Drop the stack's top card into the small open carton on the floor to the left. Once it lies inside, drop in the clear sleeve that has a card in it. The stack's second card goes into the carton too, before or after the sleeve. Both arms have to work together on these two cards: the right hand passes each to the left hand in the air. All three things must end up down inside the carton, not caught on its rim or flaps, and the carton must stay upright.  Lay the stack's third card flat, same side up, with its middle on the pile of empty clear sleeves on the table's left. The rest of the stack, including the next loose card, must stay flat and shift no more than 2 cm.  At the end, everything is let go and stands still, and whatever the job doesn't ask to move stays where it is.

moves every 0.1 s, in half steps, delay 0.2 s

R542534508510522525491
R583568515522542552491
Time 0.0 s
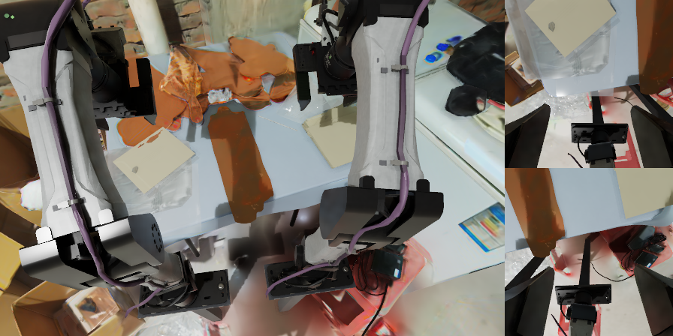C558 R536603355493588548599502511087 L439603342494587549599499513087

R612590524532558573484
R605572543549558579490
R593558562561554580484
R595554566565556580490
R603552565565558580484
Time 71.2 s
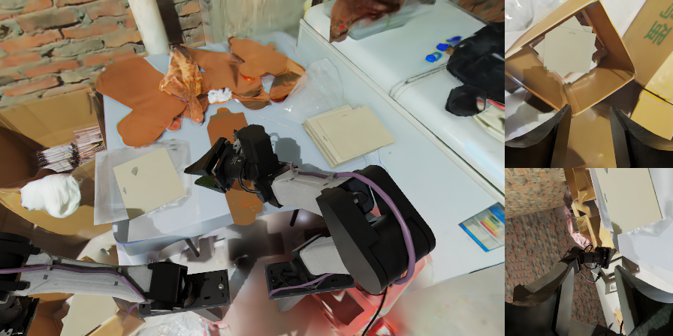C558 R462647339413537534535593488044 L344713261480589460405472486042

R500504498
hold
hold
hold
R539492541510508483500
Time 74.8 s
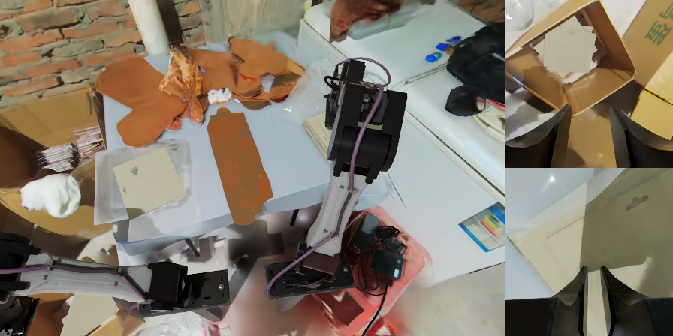C558 R565672399512583554599493489014 L344713261480589460405472486042

R508514501499504492500
R498514500499502492500
R488514499499500492500
R480514494497498492500
R470516493497496494500
R465516489496494496500
R465516485496494496500
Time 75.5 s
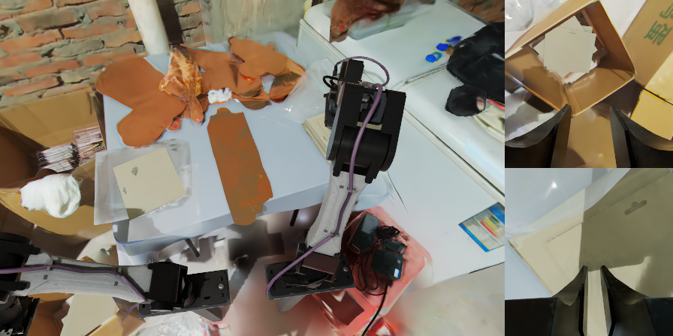C558 R564671400513582555599492489014 L344713261480589460405472486042

R463516483496494496500
R466516481496496498500
R467514481494496499500
R472516478494496501500
R474516476492498501500
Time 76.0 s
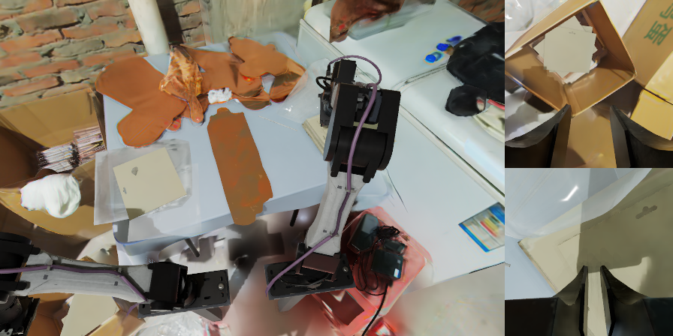C558 R562671401515581556599488491013 L344713261480589460405472486042

R476516476492498501500
R476516476492498501500
R478516476492498503500
R480516476492498503500
R486516479492498505500
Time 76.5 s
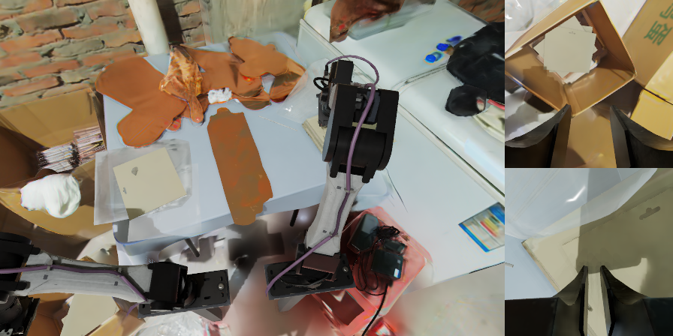C558 R561671401515581557599487492013 L344713261480589460405472486042

R491514483492500505500
R493514485494500503500
R493512485494500503500
R493512485494500503500
R495512486494500503500
R495512486494500503500
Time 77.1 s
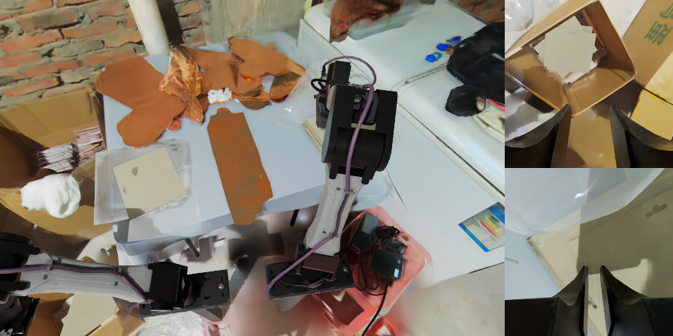C558 R559672401515580557599487493013 L344713261480589460405472486042

R495496490498500504500
R497480492502500502500
R498464496504500502500
R504444502510502501500
R526418504514502499513
R547394508520502500513
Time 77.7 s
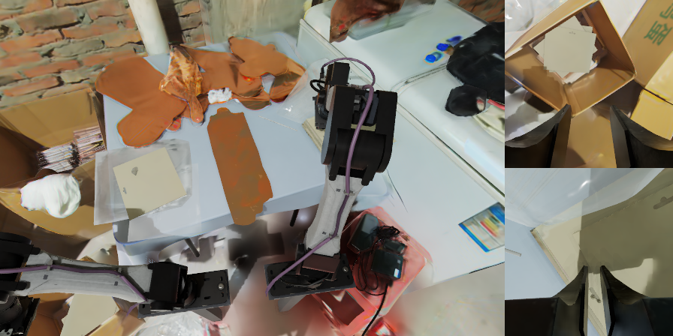C558 R558672398513582555599488494013 L344713261480589460405472486042

R588398506540502503522
R624412503556502507515
R649436499570500508524
R650444509580496507516
R646438525588490504524
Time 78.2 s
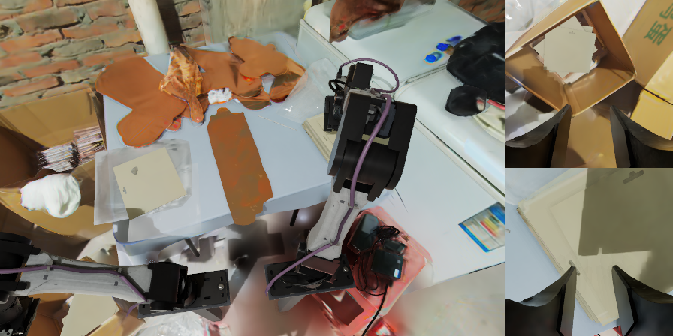C558 R567667390508580559599498490042 L344713261480589460405472486042

R648422535596488500516
R645426537591488494521
R636446532581486493513
R603470535561486489513
R583480541548488484506
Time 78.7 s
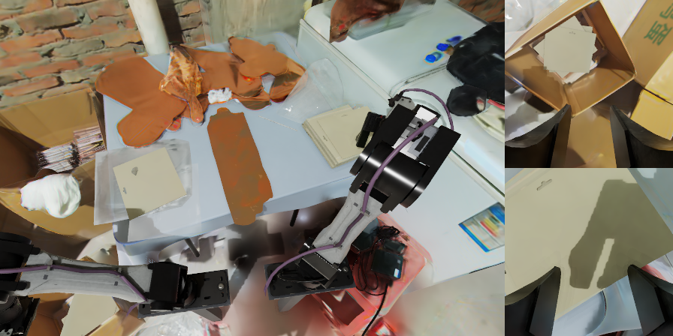C558 R592669384502554584598517487077 L344713261480589460405472486042

R561462541538492479500
R553450541530494476500
R554450531524500478500
R552452529520502478500
R552452527520502478500
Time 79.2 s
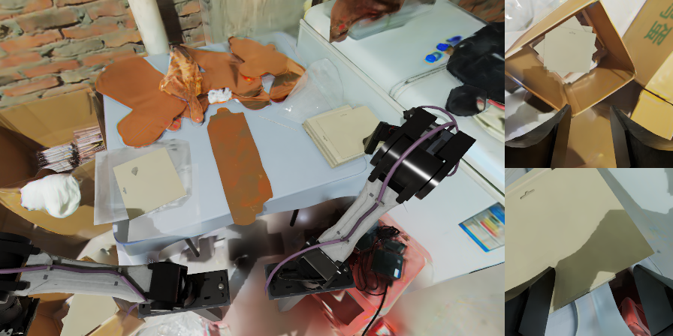C558 R598673385496540591597522495085 L344713261480589460405472486042

R552452527520502478500
R544454524518502479500
R535464517513502483500
R523476508509500489500
R512488503504500494500
